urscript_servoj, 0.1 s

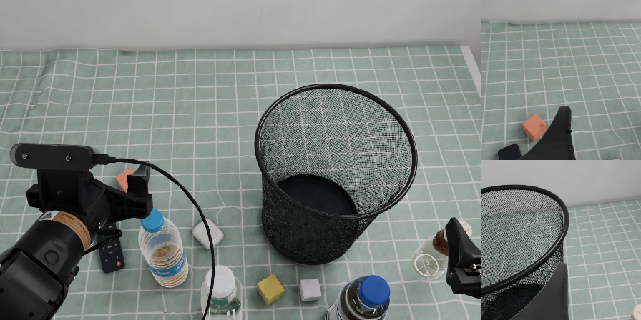R joints 8 25 -36 -15 32 25, 216 -283 314, 96 0 -30, -3 -99 -11, 75. L joints -40 62 -61 39 43 -50, 312 166 317, 85 -15 -51, -15 -99 5, 75. Camera 15 15 813, 53 -2 -85, -3 -100 0
servoj([0.1458, 0.4438, -0.6355, -0.2665, 0.5631, 0.4325]) # right
rq_move(62) # right
servoj([-0.7051, 1.0875, -1.0700, 0.6741, 0.7498, -0.8691]) # left
rq_move(63) # left

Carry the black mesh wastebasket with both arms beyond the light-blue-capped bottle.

servoj([0.2634, 0.5855, -0.7312, -0.4789, 0.5760, 0.7035]) # right
rq_move(85) # right
servoj([-0.8126, 1.2084, -1.1734, 0.7818, 0.7751, -1.0290]) # left
rq_move(85) # left
